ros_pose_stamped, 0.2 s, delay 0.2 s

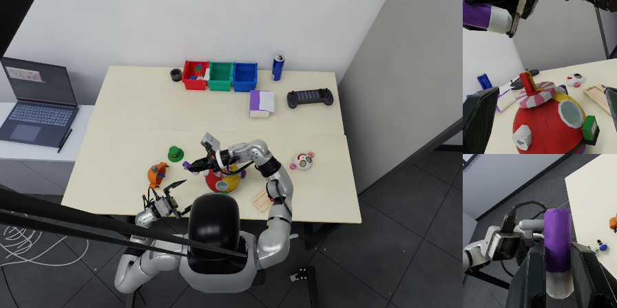R 254 100 273, -18 95 -27, 80 -2 -60, 17. L 199 117 194, 49 -85 20, -77 -53 -36, 77. Camera -110 -47 1058, 47 3 -88, 2 -100 -2
right_pose: {position: {x: 0.2545, y: 0.0999, z: 0.2728}, orientation: {x: -0.684, y: -0.409, z: -0.209, w: 0.567}}
right_gripper: {position: 0.0175}
left_pose: {position: {x: 0.1989, y: 0.1167, z: 0.1940}, orientation: {x: 0.477, y: -0.415, z: 0.731, w: 0.255}}
left_gripper: {position: 0.0774}

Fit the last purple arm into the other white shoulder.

right_pose: {position: {x: 0.2595, y: 0.0561, z: 0.2713}, orientation: {x: -0.631, y: -0.301, z: -0.194, w: 0.688}}
right_gripper: {position: 0.0000}
left_pose: {position: {x: 0.2051, y: 0.0657, z: 0.1704}, orientation: {x: 0.321, y: -0.452, z: 0.776, w: 0.302}}
left_gripper: {position: 0.0763}
